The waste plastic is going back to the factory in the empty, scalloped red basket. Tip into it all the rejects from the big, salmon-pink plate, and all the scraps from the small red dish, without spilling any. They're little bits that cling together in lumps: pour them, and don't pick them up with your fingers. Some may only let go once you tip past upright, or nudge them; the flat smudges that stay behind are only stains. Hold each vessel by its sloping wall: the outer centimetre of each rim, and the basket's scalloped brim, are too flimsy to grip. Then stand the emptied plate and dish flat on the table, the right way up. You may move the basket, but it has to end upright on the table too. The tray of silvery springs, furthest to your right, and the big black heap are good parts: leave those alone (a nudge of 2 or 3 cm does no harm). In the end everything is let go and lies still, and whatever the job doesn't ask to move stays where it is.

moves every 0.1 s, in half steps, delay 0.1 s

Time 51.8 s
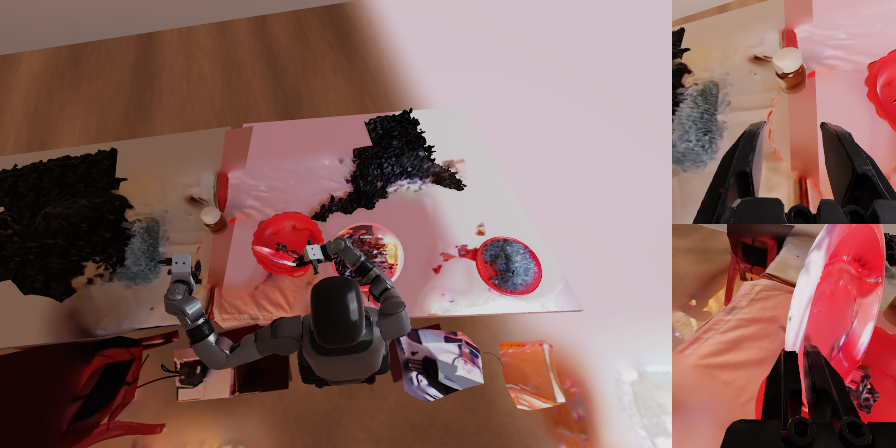C562 R456774357409533474467482592003e530762335 L386744349487551585598521502036e419739282

R508480515466500519498
R505484509478500513498
R503476506483498510498
R503466506485498510498
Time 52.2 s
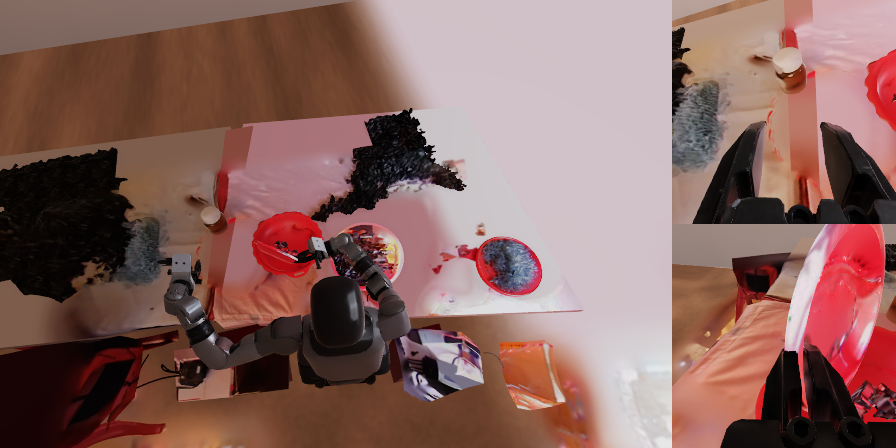C562 R457772359407521470469495595003e528761336 L386744349487551585598521502036e419739282

R501450506485498510498
R503442504487498508498
R500452498493498507498
R501472496495498505498
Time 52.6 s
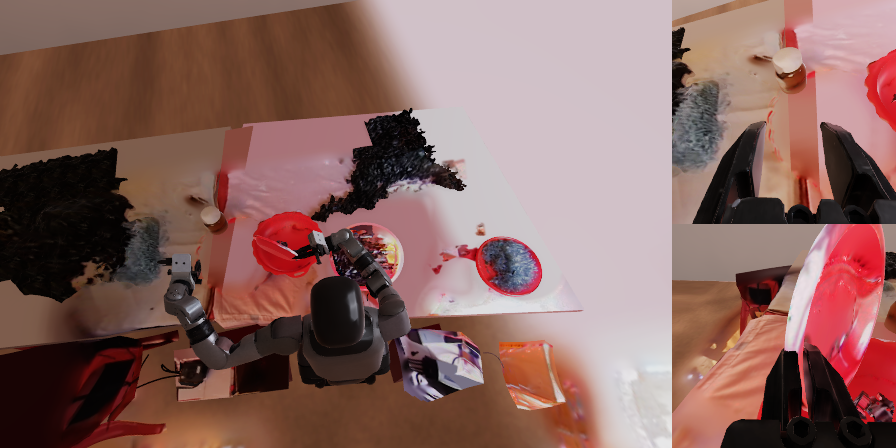C562 R457766361406516469469500595003e528760338 L386744349487551585598521502036e419739282

R499486496
R500490498
R500490498
R500492498
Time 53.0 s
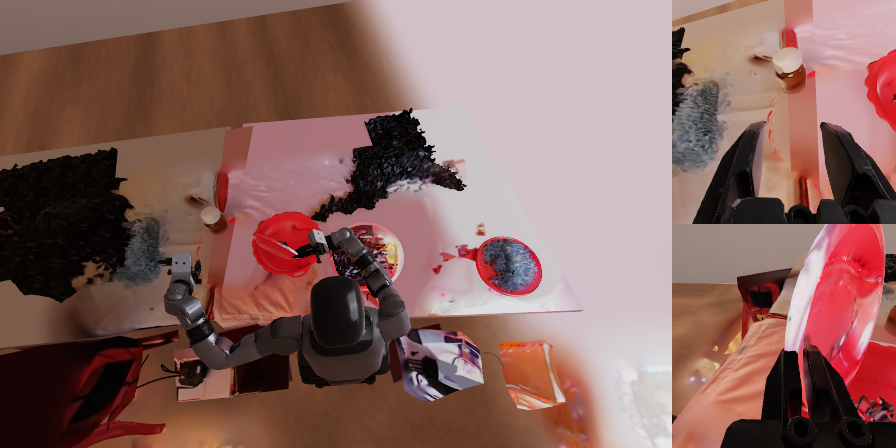C562 R457764361406515469468501595003e528759338 L386744349487551585598521502036e419739282

R500494498
hold
hold
hold
